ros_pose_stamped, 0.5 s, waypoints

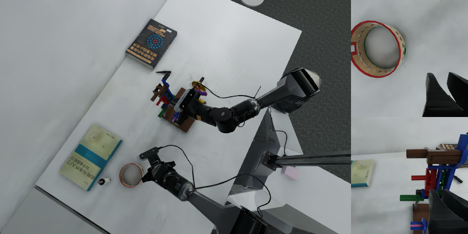R 442 40 226, 85 -5 -53, -7 -100 -1, 12. L 382 297 73, 21 7 -97, -54 -83 -18, 24. Camera 321 237 876, 13 -22 -97, -87 -49 0
right_pose: {position: {x: 0.4422, y: 0.0397, z: 0.2259}, orientation: {x: 0.874, y: -0.033, z: 0.484, w: 0.013}}
right_gripper: {position: 0.0118}
left_pose: {position: {x: 0.3824, y: 0.2973, z: 0.0733}, orientation: {x: -0.951, y: 0.288, z: -0.092, w: 0.067}}
left_gripper: {position: 0.0243}

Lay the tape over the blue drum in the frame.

left_pose: {position: {x: 0.3803, y: 0.3414, z: 0.0731}, orientation: {x: -0.780, y: 0.581, z: 0.005, w: 0.231}}
left_gripper: {position: 0.0288}
